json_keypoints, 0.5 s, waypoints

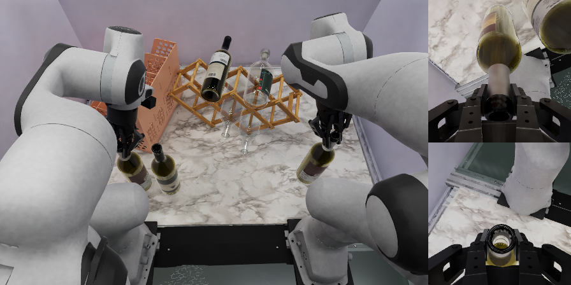R 220 -311 268, -53 -23 -82, -38 93 -1, 27. L 202 288 261, -38 23 -90, -51 -86 0, 27. Camera -165 40 935, 50 -2 -87, -2 -100 1
{"right": {"points": [283.5, -284.0, 366.5, 228.8, -332.8, 268.6, 211.1, -289.3, 268.1]}, "left": {"points": [248.3, 261.2, 368.5, 190.3, 268.0, 261.1, 214.0, 308.5, 261.1]}}

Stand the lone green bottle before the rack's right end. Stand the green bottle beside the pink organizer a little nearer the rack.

{"right": {"points": [279.5, -291.5, 359.5, 220.3, -327.7, 261.1, 212.4, -309.3, 261.1]}, "left": {"points": [248.0, 261.0, 368.6, 197.0, 279.6, 261.1, 207.2, 296.9, 261.1]}}
